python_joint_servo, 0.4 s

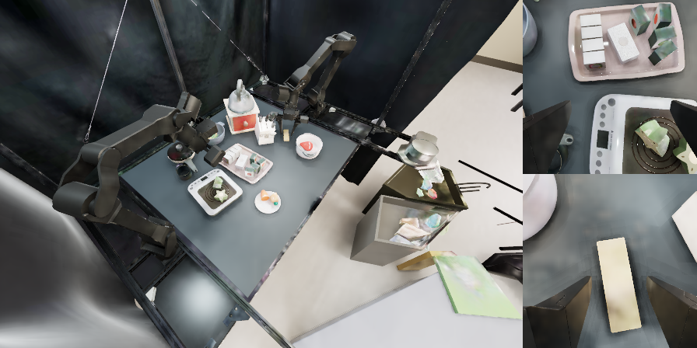R joints -25 68 26 -29 -21 -46, 26 -243 19, -21 43 -88, 89 46 1, 47. L joints 27 81 66 -51 11 24, 94 157 148, -3 -45 -89, -100 6 0, 86. Camera -358 434 676, 38 -48 -79, -78 -63 1
right.servo_j([-0.445, 1.179, 0.460, -0.505, -0.365, -0.799])
right.gripper.move(0.047)
left.servo_j([0.467, 1.408, 1.151, -0.894, 0.199, 0.416])
left.gripper.move(0.086)

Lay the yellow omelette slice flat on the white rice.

right.servo_j([-0.449, 1.192, 0.455, -0.493, -0.370, -0.801])
right.gripper.move(0.015)
